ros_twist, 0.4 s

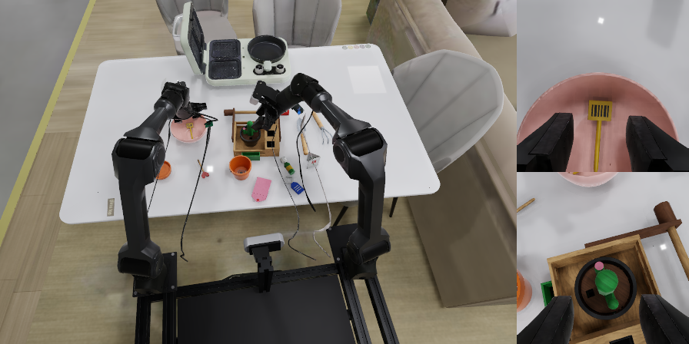R 438 -35 139, 19 58 -79, 95 -32 -1, 44. L 514 215 76, 38 8 -92, 22 -98 1, 36. Camera -188 3 885, 50 -3 -87, -7 -100 -1

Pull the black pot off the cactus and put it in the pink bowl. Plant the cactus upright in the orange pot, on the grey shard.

right_twist: {linear: {x: -0.001, y: 0.000, z: 0.000}, angular: {x: 0.00, y: 0.00, z: 0.00}}
right_gripper: {position: 0.043}
left_twist: {linear: {x: 0.027, y: 0.023, z: 0.061}, angular: {x: 0.12, y: -0.26, z: -0.05}}
left_gripper: {position: 0.036}
